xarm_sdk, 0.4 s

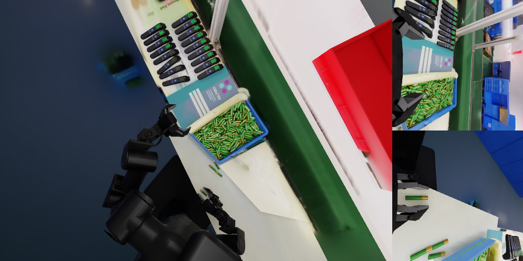R 121 18 18, 5 68 -73, 100 -7 0, 37. L 359 330 237, 79 -21 -57, -27 -96 -2, 107. Camera 305 219 1215, 4 3 -100, 64 -77 0
right.set_servo_cartesian([121.0, 18.4, 17.9, 179.9, -42.7, 86.2])
right.set_gripper_position(292)
left.set_servo_cartesian([359.3, 330.5, 237.0, -177.9, -55.1, -17.6])
left.set_gripper_position(850)

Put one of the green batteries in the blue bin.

right.set_servo_cartesian([120.5, 18.3, 17.5, 179.9, -43.0, 86.4])
right.set_gripper_position(0)
